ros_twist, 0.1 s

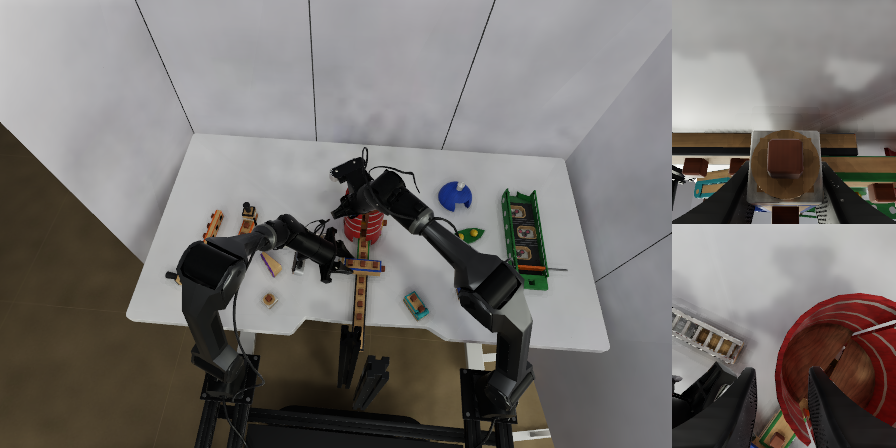R 369 45 177, 39 28 -88, 59 -81 0, 28. L 271 43 40, -2 -70 -71, 100 -2 0, 31. Camera -149 49 993, 49 3 -87, 7 -100 1

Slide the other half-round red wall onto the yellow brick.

right_twist: {linear: {x: 0.009, y: 0.000, z: -0.009}, angular: {x: 0.00, y: 0.00, z: 0.00}}
right_gripper: {position: 0.029}
left_twist: {linear: {x: 0.000, y: 0.000, z: 0.000}, angular: {x: 0.00, y: 0.00, z: 0.00}}
left_gripper: {position: 0.000}
